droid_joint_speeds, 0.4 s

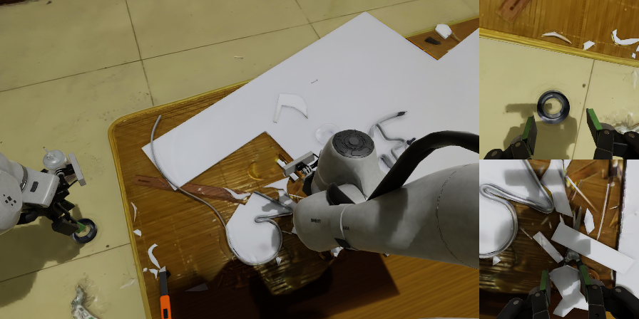R joints -17 -11 32 -164 13 152 -18, 341 -211 78, -3 -1 -100, 35 -94 0, 41. L joints -107 -25 121 -130 11 137 77, 509 360 96, -2 -25 -97, -93 -35 11, 68. Camera 80 67 936, 49 -14 -86, -28 -96 0

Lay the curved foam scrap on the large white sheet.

[-0.18, 0.24, -0.41, 0.22, -0.53, 0.02, -1.49, 0.99, 0.50, -0.93, -0.31, 0.49, -0.52, -0.87, 0.36, 0.37]
